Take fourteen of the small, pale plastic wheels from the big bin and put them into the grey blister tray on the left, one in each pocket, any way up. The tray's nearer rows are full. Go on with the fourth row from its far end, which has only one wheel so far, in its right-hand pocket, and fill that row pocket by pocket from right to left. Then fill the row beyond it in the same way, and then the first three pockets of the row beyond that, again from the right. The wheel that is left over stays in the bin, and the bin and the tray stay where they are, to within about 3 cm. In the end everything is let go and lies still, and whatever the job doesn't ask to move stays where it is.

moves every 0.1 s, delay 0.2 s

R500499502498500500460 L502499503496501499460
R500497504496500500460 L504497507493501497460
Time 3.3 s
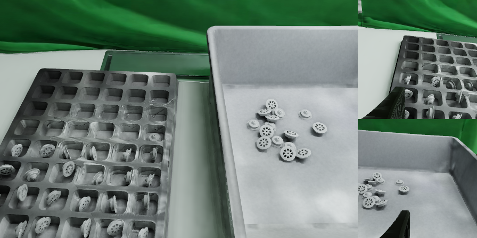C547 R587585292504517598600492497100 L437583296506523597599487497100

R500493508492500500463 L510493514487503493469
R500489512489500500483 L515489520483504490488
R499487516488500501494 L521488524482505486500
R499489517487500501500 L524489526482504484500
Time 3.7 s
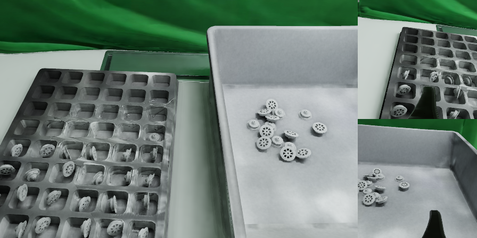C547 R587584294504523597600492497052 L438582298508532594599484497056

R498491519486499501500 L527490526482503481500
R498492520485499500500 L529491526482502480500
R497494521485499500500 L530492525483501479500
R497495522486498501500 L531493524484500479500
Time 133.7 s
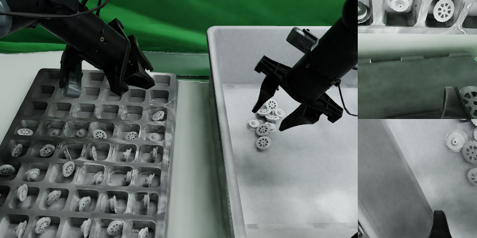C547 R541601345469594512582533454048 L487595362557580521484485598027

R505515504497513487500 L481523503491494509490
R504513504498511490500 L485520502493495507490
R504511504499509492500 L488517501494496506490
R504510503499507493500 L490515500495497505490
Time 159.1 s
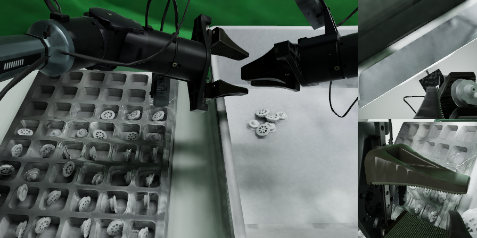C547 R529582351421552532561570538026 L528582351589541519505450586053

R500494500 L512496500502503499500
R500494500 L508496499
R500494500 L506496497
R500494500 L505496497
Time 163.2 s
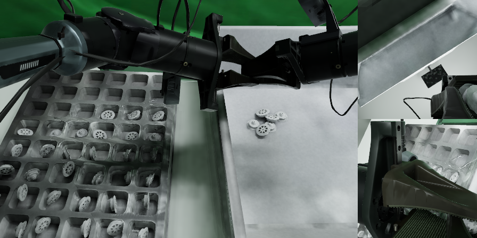C547 R529581351420551533560569540031 L532581351590540518506448585026

R518496499503502497500 L488493499500498500490
R524500501507499492500 L478491500499496501490
R528503506512495487500 L469490501498495502490
R525508508513491483500 L463492503497494503490
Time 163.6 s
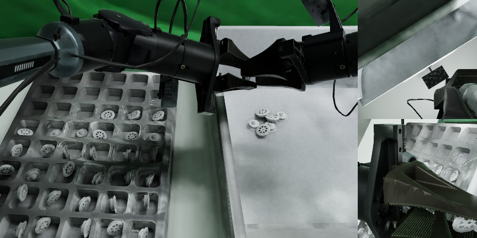C547 R531580350421551533561568541047 L530582350590541518506449586026

R521509508514489482500 L462494503496494504490
R519511509513488482500 L462498504495494505490
R518515510512487482500 L462500504494494506490
R517516510511487483500 L462502505493493506490
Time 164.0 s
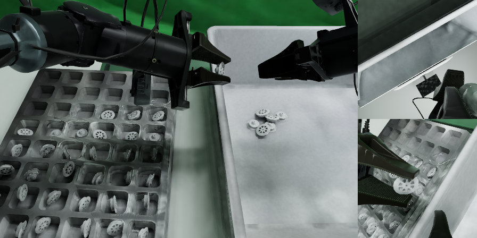C547 R538581351427559534566550557047 L519580351587544522502452587026

R516516510511486483500 L462503506492493506490
R515516510511486483500 L463505507492493507490
R515515510511486482500 L463506507492493507490
R514515510510486482500 L464506508492493507490
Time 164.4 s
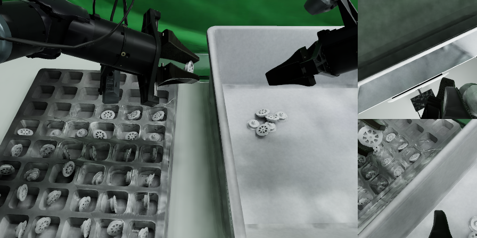C547 R542584353433568531562529573047 L506581353582552525499458591026

R513515510510485483500 L465506509493493507490
R512516509509485483500 L466505510493492507490
R510516508509484483500 L466505511493492508490
R509516508508484483500 L467505511493492508490
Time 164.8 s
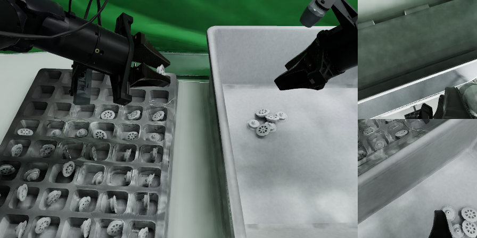C547 R546587356442576529552508585047 L495585354575561525495467594026

R510515509508483483500 L467506511493492508490
R510516509508483482500 L468509512493492508490
R510516509507483482500 L468512512492492508490
R509517509507483483500 L468514512492491508490
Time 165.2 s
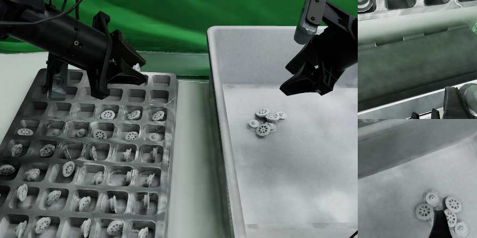C547 R549591358451583526535491593047 L485587357568569526490473596026

R509517509506483483500 L468515511492491508490
R509517509506483483500 L469515511492491508490
R509517509505483482500 L469516511492491508490
R509518508504483482500 L469517511492490508490
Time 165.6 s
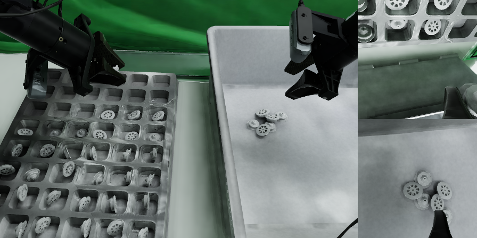C547 R551595360462589524512479597047 L475591360560576526484480597026

R509519508504482483500 L469518511492490508490
R508520508503482483500 L469520511492490508490
R508520509503482483500 L470521510492491507490
R506520509502483483500 L472523509492491507490
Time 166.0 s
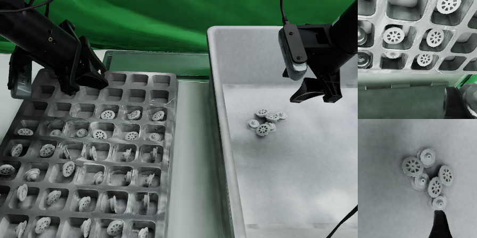C547 R554600361474594522487474596047 L466596363551583524477486596026

R506520508501485485500 L476523508492492506490
R505517507501488488500 L481520507493494505490
R504516506500490490500 L485517506494495504490
R503514505500492492500 L488515505495496503490
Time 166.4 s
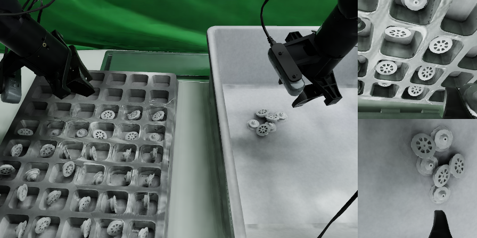C547 R555605363486597520465476591047 L459603365543588521470492595026

R503513505500493493500 L491513504496497503490
R502511504500495495500 L492510504497497502490
R502510504500497497500 L494508503498498502490
R502511504 L495507504
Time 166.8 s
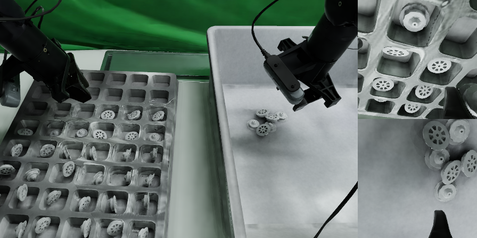C547 R556608364492598519454479587047 L456607365540590517468496595026

R501512505499500498500 L495506504
R501513505 L495506504499498501490
R501511504 L495505504
R501508503 L495503504
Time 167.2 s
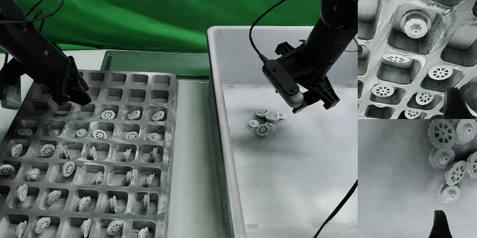C547 R556610364493598518452481586047 L456609365540590516468498595026

R501505504 L495502504
R501505504 L495502504
R501505504 L495502504
R501505503 L496502504
R501504503 L496502504
R500503503 L496502504
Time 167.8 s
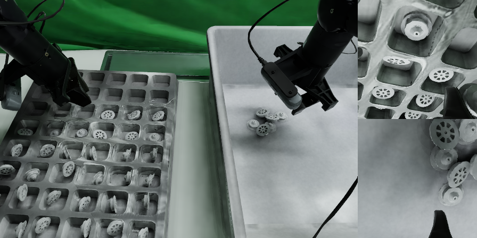C547 R556612364493598517452482586047 L456610365540590516468498595026

R500503502 L495502504
R500503502 L496502504
R500503503 L496501504
R501503502 L496500504
R501503502 L496500504
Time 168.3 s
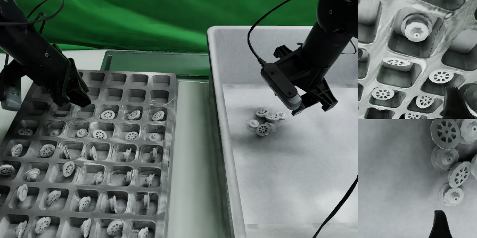C547 R556612364494598517451482586047 L456610365539591515467498594026

R500503502 L496501504
R500503502 L497501504
R501503502 L497501503
R501503502 L497501503
R501503502 L497501503
R501503502 L497501503
R501503502 L497501503
R501503502 L497501503
R500502502 L497500503
R500501502 L498500502
L498500502
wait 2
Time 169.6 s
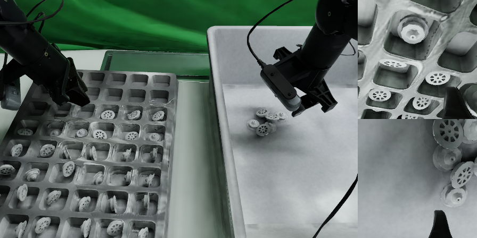C547 R556613364494598516452483586047 L455610366539591516466498594026

hold
hold
R499506500499500500485 L500505500
R499511499497501500485 L500509500
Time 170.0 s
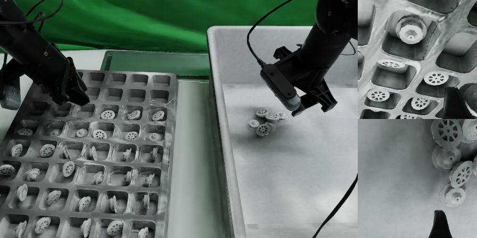C547 R556613365494598517452483586047 L455610366539591516466498594026

R499510499497501500493 L500509499
R499510498 L501511499
R499509497497500499500 L501511499
R499510497497500499500 L501511499
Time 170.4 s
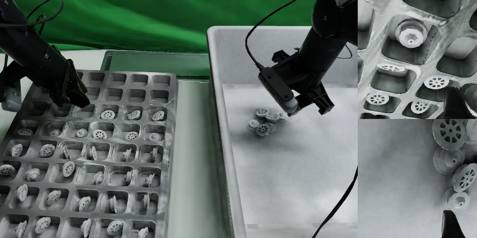C547 R556616365495599515453484587033 L455612366538591516466498594026

R500508497 L501508499
R500507497 L502507499
R500507498498500500500 L502508499
R500509498 L502509499
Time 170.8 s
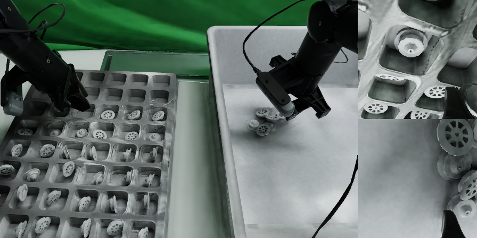C547 R556618365495599513453486587033 L454614366538591516466498594026

R500510499497500500500 L502509499
R500506499 L503507499
R499503499 L503504499
L503502499
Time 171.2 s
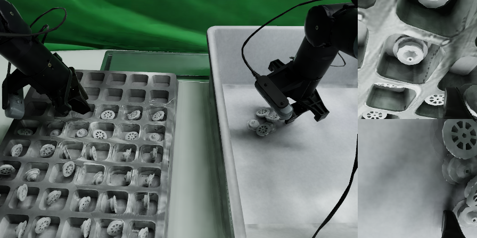C547 R556621365495599512453488587033 L454616366538591516466498594026

R499500498 L503502498
R500500498 L503502499
R500500498 L503502499
R499500498 L503501499
R499500498 L503501499
R499500497 L503501499
R500500497 L503501499
R500501497 L503501499
R500500497 L502501499
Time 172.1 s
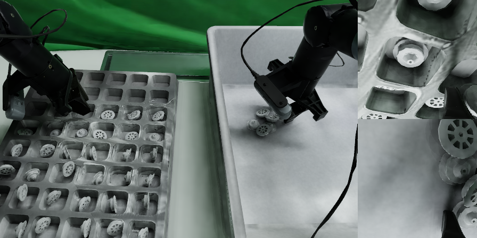C547 R556621365495599512453487587033 L454617366538591515466498594026

R499500497
R499500497
R500501497
R500500497
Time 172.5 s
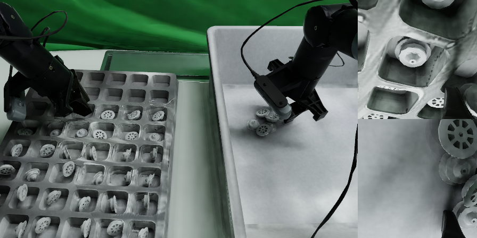C547 R556621365495599512453487587033 L455617365539591515466499594026

R499501496499500500474 L500500500500500500514
R499501495499500500474 L500500500500500500511
R499501495499500500487 L500500500500500500508
R500501495498500500489
R500501495498500500489
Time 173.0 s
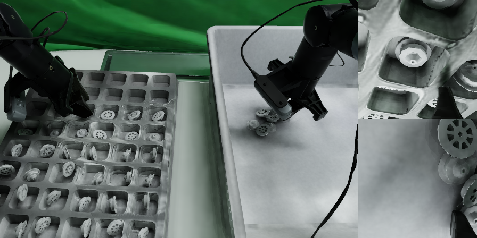C547 R556621365495599512453487587019 L455617365539591515466499594036

R500501495498500500489
R500501495
R500501495
R500501496
R500501496
R500501496
R500501496
R500501496
R500501496
R500501496
R500501496
R500501496
R500501497
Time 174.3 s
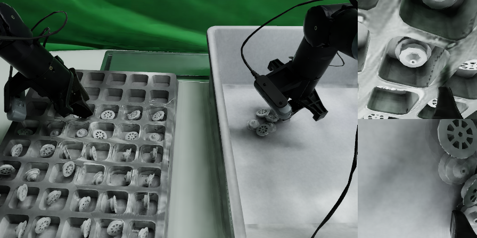C547 R556621365495599512453487587019 L455617365539591515466499594036

R500501498
R500501498
R500501498
R500501498
R500501498
R500501498
R500501498
R500501498
R500501498
R501501498
R500492497501501501490 L501494500501500500518
R500483496502502502490 L502489500502500500518
R498476496502508507490 L506479499505501498509
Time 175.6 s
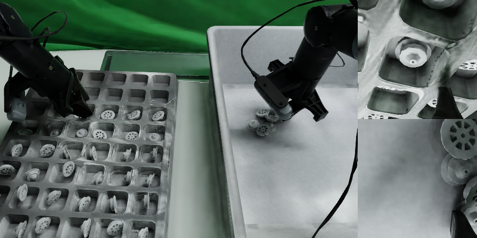C547 R556621365496599512453488587019 L455617365539591515466499594040

R496470498503514512490 L509469498507502496500
R494469498503518515490 L515465497509504495500
R496470499502520516490 L519465496510505494500
R496472500501521516490 L523469494510506494500
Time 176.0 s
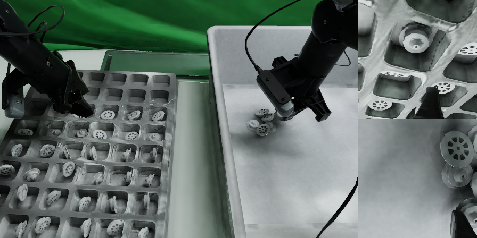C547 R555616361490599511461486591019 L456612365541589518467496594053

R495473500501521517490 L527472493509507493500
R495474500501521517490 L529474493509507493500
R494475501501521517490 L530475493508507493500
R494476503500520516490 L530477493508507493500
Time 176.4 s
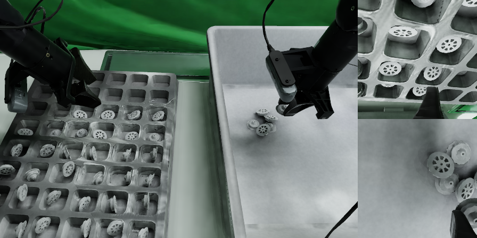C547 R553610358477597512484485598019 L463604363548584524472489595053

R494476503500520516490 L530478492509508493500
R494476502499521516490 L531479492509508492500
R494476502498521516490 L531479492509507492500
R494476502498521516490 L532480491508507492500
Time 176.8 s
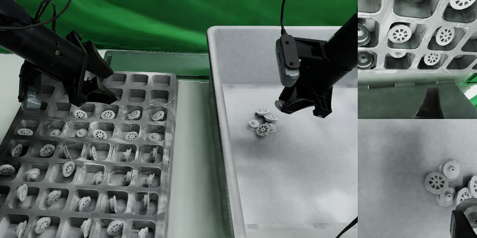C547 R551605356465593513508489599019 L472598360557578526479484596053

R494477502498520516490 L532480491508507492500
R494478502497520516490 L533481491508507492500
R494478503497520516490 L533481491509507492500
R494478503496520516490 L533482491509507492500
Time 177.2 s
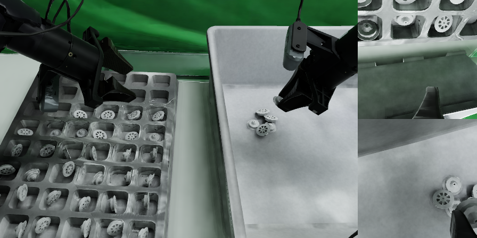C547 R548600353454587515529499596019 L481594358566571526484479596053

R494477502496520516490 L534482491509507493500
R494477502495520516490 L534482491508507493500
R494478502495520516490 L534482491508507492500
R493478503494519516490 L534482491508506492500
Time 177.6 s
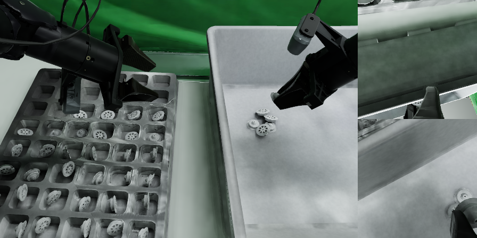C547 R545596351443580518547514587019 L492590355573563526490472595053

R493478503494519516490 L535482491509506493500
R493477502494519516490 L535483492509506493500
R493476502494519516490 L535484492508506493500
R492476503493518516490 L535485493508506493500
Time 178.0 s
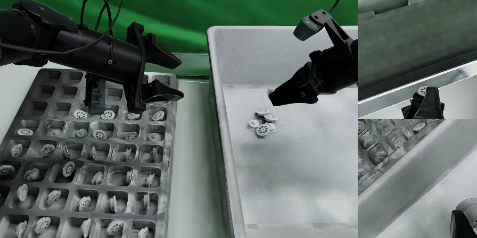C547 R542592349434573521559532574019 L503586352580555526494465594053

R491476504493518517490 L536488494507506494500
R488475505492517517490 L536490496507506494500
R487475505492516517490 L536492499506506494500
R491480506496512512490 L525493500505504496500
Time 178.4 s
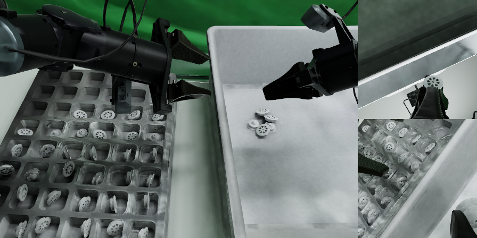C547 R538587347427563525564551558019 L514583350585547525497458591053

R492483507498509509490 L523494501504504497500
R492485508499507507490 L522494501504503497500
R492486508499506506490 L522495501504503497500
R494487507500505505490 L518496500503503497500
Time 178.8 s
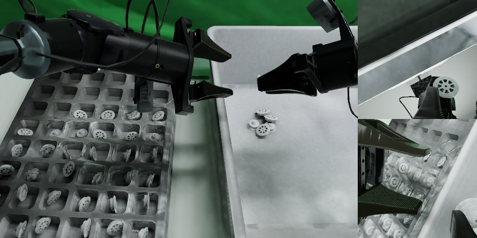C547 R535584347422556529563564545019 L522582350587543523499454589053

R496489508501504504490 L515496501503503498500
R497490508502504503490 L513496501502502499500
R498491508502504503490 L513496501502502499500
R498491508502504503490 L513496500502502499500
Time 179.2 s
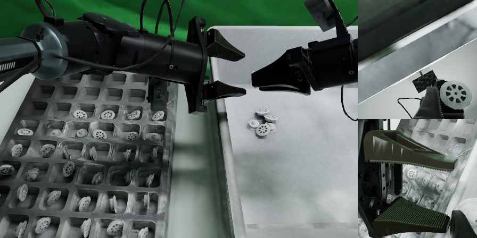C547 R532582347421553529561568541019 L527582351589541522500452588053

R499492508502503502490 L511497500
R500493508502503501490 L510497501501502499500
R501493507502503501490 L511497501
R501493507503502500490 L509498500
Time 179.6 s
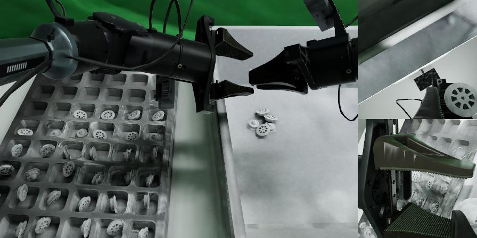C547 R531581348420552530560570539019 L529581351589540521501451587053

R501493508503502500490 L506498498
R501493508503502500490 L504498499
R501493508503502500490 L503497499
R502493508504502500490 L503497499
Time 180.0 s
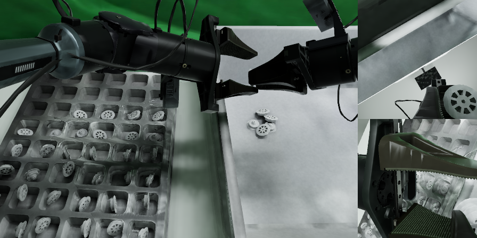C547 R531581348420552530560570539019 L531581351590539520502450587053

R502493508504502500490 L503497499
R502493508504502500490 L503497499
R502493508504502500490 L503497499
R502493508504502500490 L503498499
R502493508504502500490 L503499499
R502493508504502500490
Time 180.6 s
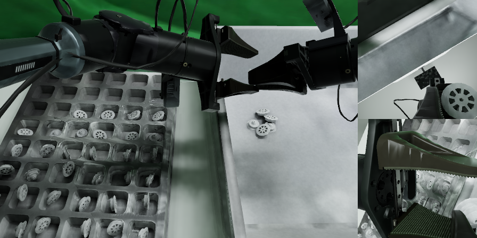C547 R531581348420552530560571538019 L531581351590539521502450587053

R501494507503501500490
R501494505
R500496503
R500498501
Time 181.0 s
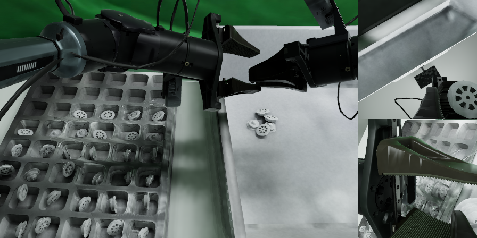C547 R531581349420551532560570539019 L532580351590539520502450587053

R500498501
R500498501
R500498501
R500498501
R500498501
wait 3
